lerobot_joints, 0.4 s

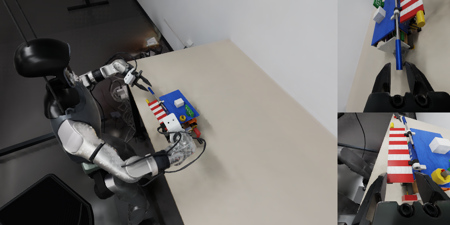R joints -48 -49 43 36 38 -19 79, 317 -99 113, 2 88 -47, 97 9 20, 44. L joints -10 46 4 -4 7 -14 -61, 318 150 114, 59 -66 -47, -69 -11 -71, 22. Camera 117 -545 792, 26 58 -77, 92 -40 0
{"right_j1.pos": -47.5, "right_j2.pos": -49.2, "right_j3.pos": 42.8, "right_j4.pos": 36.1, "right_j5.pos": 37.8, "right_j6.pos": -18.7, "right_j7.pos": 79.1, "right_grip.pos": 53, "left_j1.pos": -10.5, "left_j2.pos": 46.1, "left_j3.pos": 4.3, "left_j4.pos": -3.5, "left_j5.pos": 6.5, "left_j6.pos": -14.2, "left_j7.pos": -60.8, "left_grip.pos": 27}

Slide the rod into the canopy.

{"right_j1.pos": -47.5, "right_j2.pos": -49.2, "right_j3.pos": 42.8, "right_j4.pos": 36.1, "right_j5.pos": 37.8, "right_j6.pos": -18.6, "right_j7.pos": 79.1, "right_grip.pos": 0, "left_j1.pos": -10.5, "left_j2.pos": 45.9, "left_j3.pos": 4.3, "left_j4.pos": -3.4, "left_j5.pos": 6.5, "left_j6.pos": -14.4, "left_j7.pos": -60.6, "left_grip.pos": 0}
